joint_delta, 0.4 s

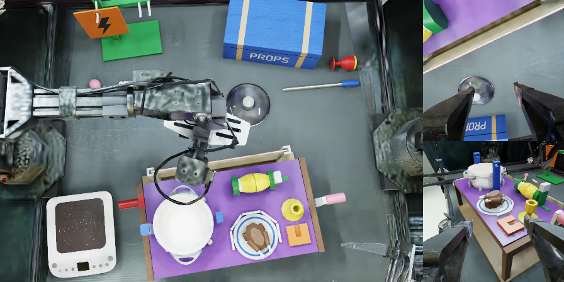R joints 81 10 36 -78 95 138, -241 -219 202, 34 94 -9, 94 -34 1, 63. L joints 1 17 -12 -2 82 106, 14 15 182, -3 -3 -100, 27 96 -4, 50. Camera -163 12 949, 21 1 -98, -2 -100 -1

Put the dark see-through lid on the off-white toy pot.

R500500500500500500501 L541575438502496497501
